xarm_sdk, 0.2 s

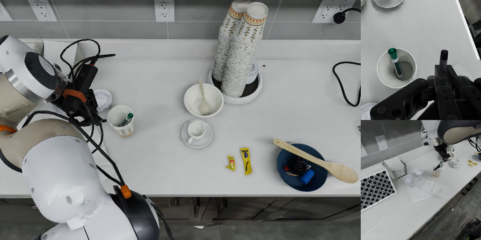R 547 171 236, -10 -48 -87, -96 26 -3, 9. Camera 122 -73 1075, 46 -1 -89, 0 -100 1
arm.set_servo_cartesian([546.6, 171.0, 236.0, -178.0, -29.5, -106.1])
arm.set_gripper_position(87)

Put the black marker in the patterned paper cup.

arm.set_servo_cartesian([567.2, 140.4, 243.8, -180.2, -40.8, -104.9])
arm.set_gripper_position(0)
